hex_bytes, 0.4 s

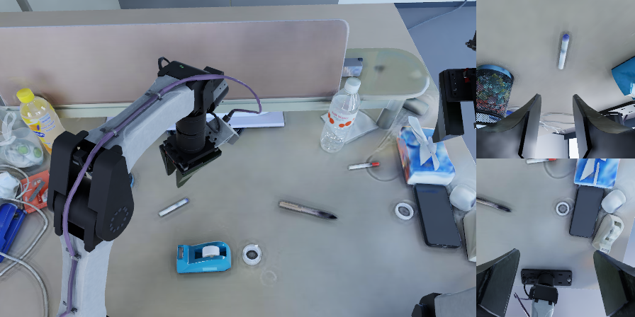R 381 465 370, -4 89 45, 100 2 5, 87. L -133 655 404, -11 99 -5, 61 3 -79, 36. Camera 762, 0 82 57, 100 0 0

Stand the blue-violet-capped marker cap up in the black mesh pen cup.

80080080080080080000087381D8B27E77B487C972
